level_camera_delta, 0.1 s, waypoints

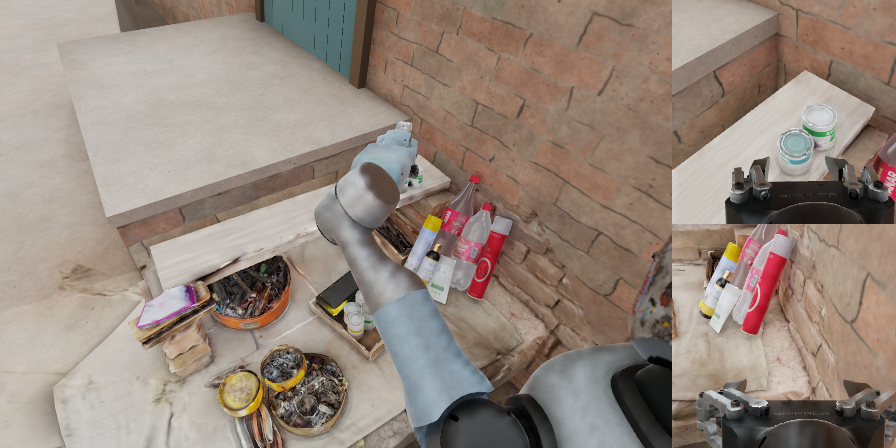R 690 867 502, -27 58 77, 94 0 33, 104. L 207 723 977, 20 72 67, 96 1 -29, 62. Camera 1099, 1 69 72, 100 -1 0

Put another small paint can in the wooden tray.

L508527523500499499501
